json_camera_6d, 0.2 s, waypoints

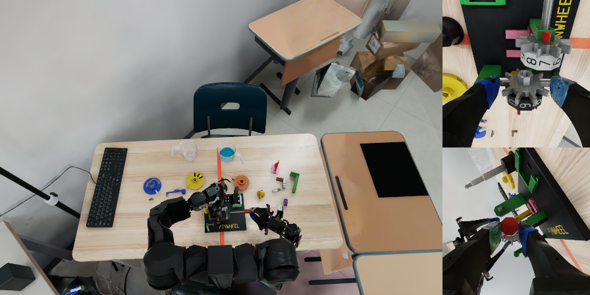R 131 280 1168, -75 -31 59, 4 86 50, 18. L -14 263 1158, 3 49 87, 7 87 -49, 56. Camera 1242, -2 -50 -87
{"right": {"position": [0.131, 0.280, 1.168], "rotation": [0.664, -0.400, 0.631, 0.043, 0.864, 0.502], "gripper": 0.018}, "left": {"position": [-0.014, 0.263, 1.158], "rotation": [0.997, -0.071, 0.011, 0.067, 0.868, -0.491], "gripper": 0.056}}

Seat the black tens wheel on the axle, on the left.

{"right": {"position": [0.131, 0.280, 1.168], "rotation": [0.664, -0.400, 0.632, 0.043, 0.864, 0.502], "gripper": 0.004}, "left": {"position": [-0.013, 0.270, 1.159], "rotation": [0.998, -0.071, 0.002, 0.062, 0.867, -0.494], "gripper": 0.042}}
